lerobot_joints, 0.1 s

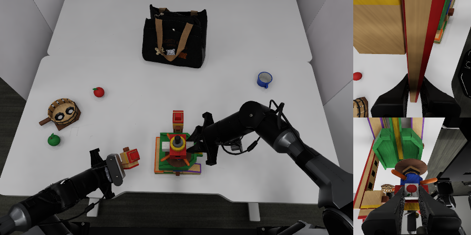R joints 24 89 -61 42 58 95, 234 -46 193, -5 63 -78, -100 -3 4, 22. L joints -40 56 -13 32 12 7, 191 179 108, 53 -32 -78, -84 -34 -43, 15. Camera -3 -9 848, 44 1 -90, 3 -100 0
{"right_j1.pos": 24.3, "right_j2.pos": 88.8, "right_j3.pos": -61.1, "right_j4.pos": 42.3, "right_j5.pos": 57.9, "right_j6.pos": 94.9, "right_grip.pos": 22, "left_j1.pos": -40.0, "left_j2.pos": 55.7, "left_j3.pos": -13.4, "left_j4.pos": 32.1, "left_j5.pos": 12.3, "left_j6.pos": 6.7, "left_grip.pos": 15}

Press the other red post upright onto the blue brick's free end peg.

{"right_j1.pos": 23.9, "right_j2.pos": 88.1, "right_j3.pos": -62.0, "right_j4.pos": 42.6, "right_j5.pos": 57.6, "right_j6.pos": 94.6, "right_grip.pos": 0, "left_j1.pos": -46.8, "left_j2.pos": 50.0, "left_j3.pos": -12.3, "left_j4.pos": 24.6, "left_j5.pos": 5.6, "left_j6.pos": 1.7, "left_grip.pos": 0}
